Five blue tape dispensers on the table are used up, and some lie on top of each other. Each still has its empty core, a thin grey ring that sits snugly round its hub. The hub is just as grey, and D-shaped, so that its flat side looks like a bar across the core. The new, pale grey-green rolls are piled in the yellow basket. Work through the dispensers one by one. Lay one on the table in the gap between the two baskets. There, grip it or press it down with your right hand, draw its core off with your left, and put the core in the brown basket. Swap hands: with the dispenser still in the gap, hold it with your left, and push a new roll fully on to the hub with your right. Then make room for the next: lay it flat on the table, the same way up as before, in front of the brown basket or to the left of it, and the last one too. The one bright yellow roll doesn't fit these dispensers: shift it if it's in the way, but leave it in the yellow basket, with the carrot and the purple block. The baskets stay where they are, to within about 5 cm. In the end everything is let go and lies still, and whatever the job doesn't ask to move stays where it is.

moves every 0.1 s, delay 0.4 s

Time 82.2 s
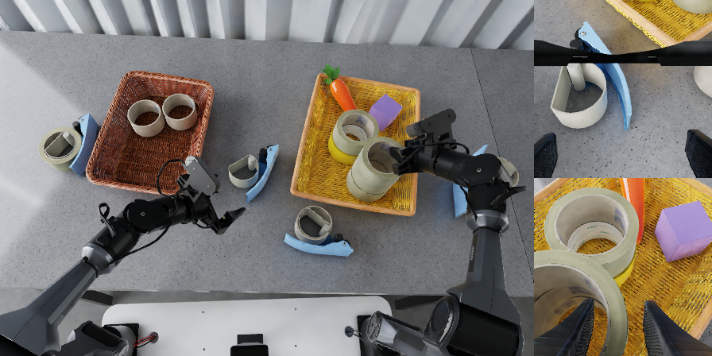C567 R583679344470571564590499543034 L489691317560563550564498424094

L501519497496502504500
L500517498496501503500
L499513499497501502500
L500507499
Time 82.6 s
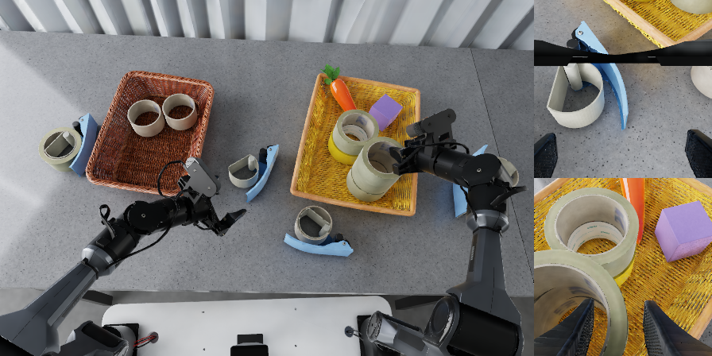C567 R583679344470571564590499543034 L490692316561562549564498423094

L500503500
hold
hold
hold
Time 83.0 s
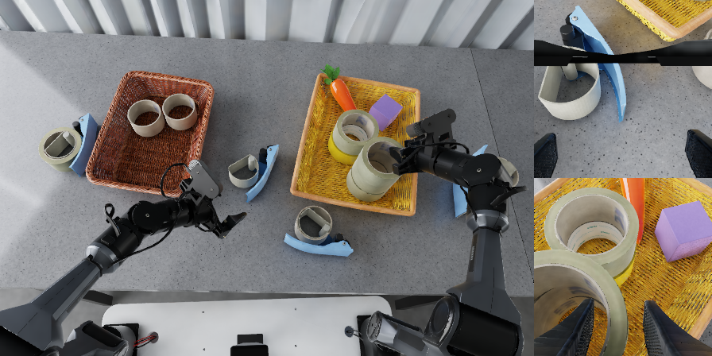C567 R583679344470571564590499543034 L490696316559566547564497423094

hold
R500500500500500500474 L500500499500500500460
R500500500500500500474 L501500499500500500460
R500500500500500500487 L500500499500500500460
